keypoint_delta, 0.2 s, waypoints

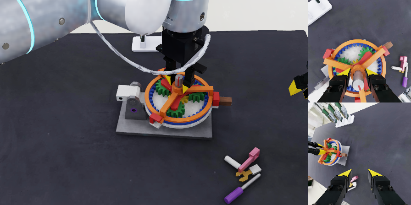R 318 517 476, -42 89 19, 91 40 12, 39. L 44 555 546, 0 100 0, 75 0 -66, 34. Camera 686, -2 75 66, 100 3 0

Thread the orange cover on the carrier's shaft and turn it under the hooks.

R500500500496499499504502500 L499501500474500520528500479
